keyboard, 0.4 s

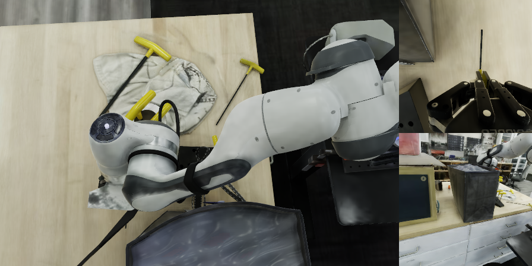R -186 1072 146, -2 97 -26, -100 0 7, 7. Camera 1131, 0 96 29, 100 0 0

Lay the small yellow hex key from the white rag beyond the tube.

> f25 x7
